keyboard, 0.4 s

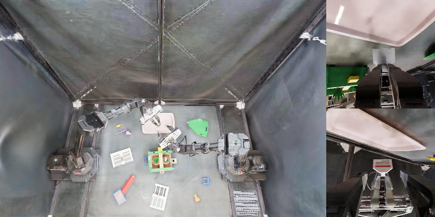R 24 1155 413, -44 52 73, -78 19 -60, 53. L 1 1150 444, 45 83 -32, 77 -19 60, 7. Camera 1243, 2 90 44, 100 -3 0

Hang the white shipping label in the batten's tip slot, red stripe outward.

R> a8 f8 w13 j1 L> x7
